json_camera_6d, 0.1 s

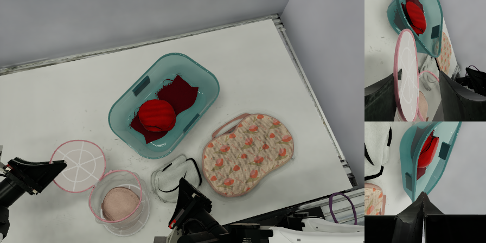R 1 160 609, -58 -37 73, -52 -52 -68, 0. L -327 115 634, 62 -69 39, 48 -6 -87, 53. Camera 792, 0 -33 -94
{"right": {"position": [0.001, 0.160, 0.609], "rotation": [-0.628, 0.770, -0.112, -0.521, -0.522, -0.675], "gripper": 0.000}, "left": {"position": [-0.327, 0.115, 0.634], "rotation": [-0.622, -0.725, -0.294, 0.482, -0.058, -0.874], "gripper": 0.053}}

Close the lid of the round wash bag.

{"right": {"position": [0.001, 0.160, 0.609], "rotation": [-0.628, 0.770, -0.113, -0.519, -0.523, -0.676], "gripper": 0.000}, "left": {"position": [-0.300, 0.132, 0.622], "rotation": [-0.405, -0.848, -0.342, 0.586, 0.046, -0.809], "gripper": 0.052}}
